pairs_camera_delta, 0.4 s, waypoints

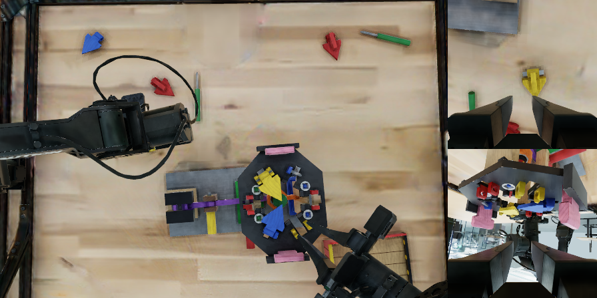R 129 128 629, -68 -49 54, -55 83 6, 21. L -144 -25 823, 9 -3 100, -98 16 9, 25. Camera 870, -3 -5 -100

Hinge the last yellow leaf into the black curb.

R: position x=+0 y=+0 z=+0 rotation rx=+0.0 ry=+0.1 rz=+0.0 grip=+1 | L: position x=-17 y=+1 z=+5 rotation rx=-5.3 ry=-2.9 rz=-6.6 grip=-1
